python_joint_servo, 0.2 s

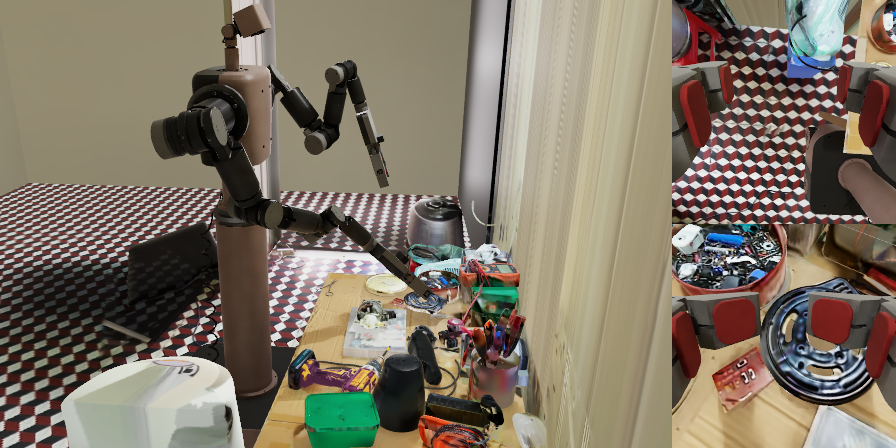R joints -77 115 -146 39 -45 -35 -119, 578 -8 48, 64 31 -70, 44 -90 0, 9. L joints -128 -95 112 -127 -5 147 -27, 431 413 288, 32 -1 -95, -1 -100 0, 106. Camera 484 -1778 915, -10 93 -34, 99 10 0
right.servo_j([-1.335, 2.004, -2.540, 0.686, -0.794, -0.617, -2.072])
right.gripper.move(0.009)
left.servo_j([-2.231, -1.665, 1.948, -2.219, -0.081, 2.559, -0.480])
left.gripper.move(0.106)

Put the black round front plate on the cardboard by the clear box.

right.servo_j([-1.344, 1.999, -2.555, 0.766, -0.728, -0.682, -2.146])
right.gripper.move(0.000)
